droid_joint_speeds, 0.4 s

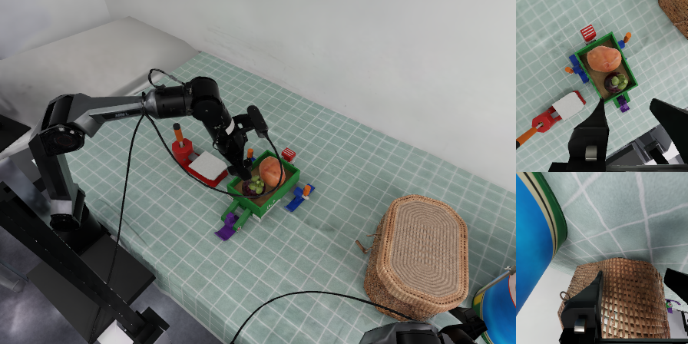R joints -56 119 -71 51 64 29, 320 -502 42, 51 47 -72, -82 51 -26, 99. L joints -43 104 -100 3 73 -9, 319 18 202, 22 -15 -96, -56 -83 0, 75. Camera -67 -331 826, 49 38 -79, 61 -79 -1

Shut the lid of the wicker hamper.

[-0.02, -0.08, 0.16, 0.02, -0.04, -0.08, 0.00, 0.00, 0.00, 0.00, 0.00, 0.00, 0.00, 0.24]
